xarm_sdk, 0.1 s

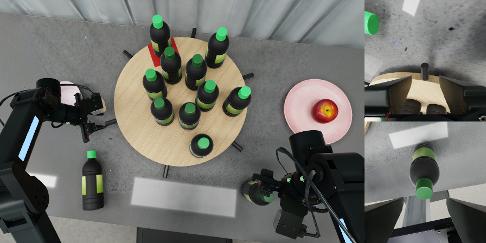R 244 -230 228, -25 8 -96, -32 -95 1, 58. L 461 278 64, 0 -52 -85, 93 31 -19, 47. Camera 314 1 853, 18 1 -98, 0 -100 -1
right.set_servo_cartesian([244.5, -230.4, 228.0, 179.6, 15.4, -18.9])
right.set_gripper_position(573)
left.set_servo_cartesian([461.4, 278.0, 64.2, -167.5, 29.2, 114.7])
left.set_gripper_position(462)

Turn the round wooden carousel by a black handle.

right.set_servo_cartesian([242.2, -229.6, 221.6, 179.6, 15.6, -18.9])
right.set_gripper_position(574)
left.set_servo_cartesian([460.8, 274.6, 60.0, -167.5, 29.2, 114.7])
left.set_gripper_position(473)
